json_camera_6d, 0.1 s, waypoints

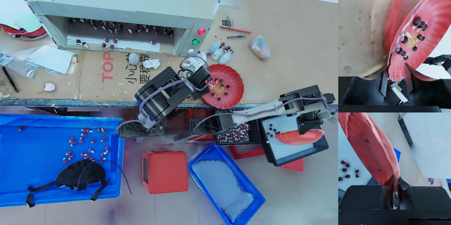R 735 113 954, 32 90 31, -34 41 -84, 6. L 183 -99 885, 47 -11 88, 76 -45 -46, 37. Camera 827, 19 -23 -95
{"right": {"position": [0.735, 0.113, 0.954], "rotation": [0.885, -0.163, -0.436, -0.340, 0.413, -0.845], "gripper": 0.006}, "left": {"position": [0.183, -0.099, 0.885], "rotation": [-0.443, -0.888, 0.126, 0.765, -0.447, -0.464], "gripper": 0.037}}

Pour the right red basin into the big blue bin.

{"right": {"position": [0.736, 0.116, 0.942], "rotation": [0.871, -0.180, -0.457, -0.379, 0.345, -0.858], "gripper": 0.000}, "left": {"position": [0.182, -0.098, 0.885], "rotation": [-0.439, -0.890, 0.125, 0.768, -0.444, -0.461], "gripper": 0.037}}
